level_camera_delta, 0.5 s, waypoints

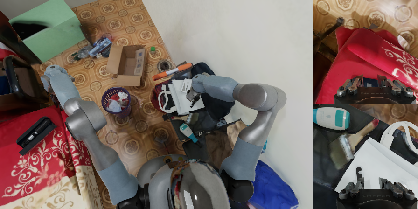R 240 1086 432, 1 100 7, -75 -4 67, 33. L -581 924 313, -41 88 -23, 76 19 -62, 33. Camera 1230, 0 94 34, 100 0 0

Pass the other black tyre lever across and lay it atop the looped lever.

R556519528520494478501 L500500500500500500501
